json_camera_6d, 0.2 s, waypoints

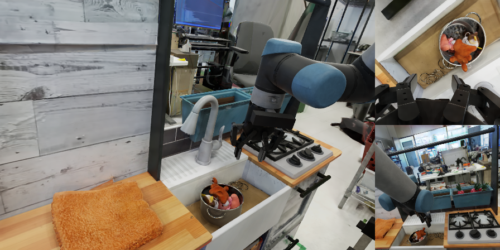R 172 83 647, -13 87 47, -99 -11 -6, 56. Camera 509, 14 -89 -43
{"arm": {"position": [0.172, 0.083, 0.647], "rotation": [0.001, 0.471, -0.882, -0.992, -0.111, -0.060], "gripper": 0.056}}

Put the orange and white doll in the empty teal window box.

{"arm": {"position": [0.101, 0.127, 0.618], "rotation": [-0.228, 0.556, -0.799, -0.969, -0.206, 0.133], "gripper": 0.056}}
